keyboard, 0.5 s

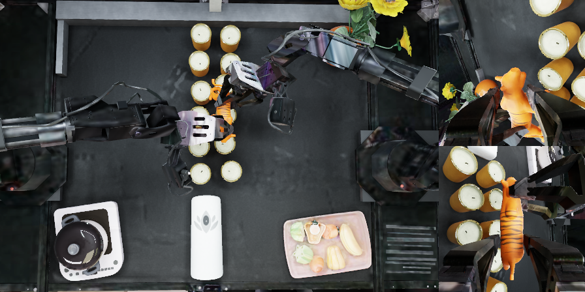R 30 690 138, -64 64 -42, -71 -71 1, 29. L 22 683 82, 71 70 0, -70 71 10, 30. Camera 856, 3 100 7, 100 -3 0

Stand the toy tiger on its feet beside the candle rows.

R> f3 x29 L> a9 r8 z19
